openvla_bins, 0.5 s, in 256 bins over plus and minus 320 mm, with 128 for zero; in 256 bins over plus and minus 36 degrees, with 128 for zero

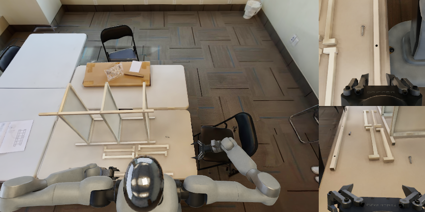R 241 348 1298, -77 29 57, 9 -84 54, 102. L -297 504 1246, 36 37 86, 1 92 -40, 38. Camera 1387, 1 -55 -84

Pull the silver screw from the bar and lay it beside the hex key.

128 128 128 128 128 128 254 83 126 126 102 78 152 100
